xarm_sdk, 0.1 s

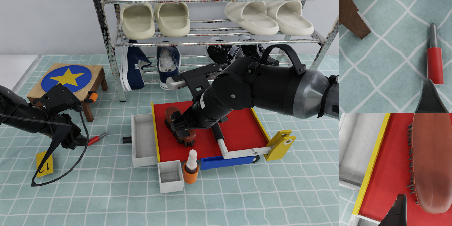R 340 -8 149, 39 21 -90, 44 -90 -1, 73. L 378 295 63, 32 -34 -88, -75 -66 -2, 40. Camera 6 48 538, 69 0 -72, -1 -100 -1
right.set_servo_cartesian([340.4, -8.4, 148.9, -179.2, -26.2, 25.8])
right.set_gripper_position(620)
left.set_servo_cartesian([377.6, 295.0, 62.7, -178.5, -27.8, -49.4])
left.set_gripper_position(342)

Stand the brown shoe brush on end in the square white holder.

right.set_servo_cartesian([340.6, -2.2, 144.9, -179.8, -25.5, 26.4])
right.set_gripper_position(619)
left.set_servo_cartesian([377.3, 296.2, 56.4, -179.0, -27.8, -48.5])
left.set_gripper_position(343)
